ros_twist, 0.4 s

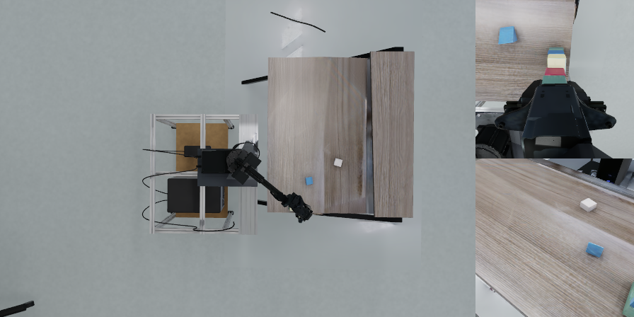R 231 -175 138, 0 -1 -100, 3 -100 1, 30. Camera 55 17 1978, -3 0 -100, 100 1 -3

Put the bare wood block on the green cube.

twist: {linear: {x: 0.000, y: 0.000, z: -0.004}, angular: {x: 0.01, y: 0.01, z: 0.00}}
gripper: {position: 0.044}
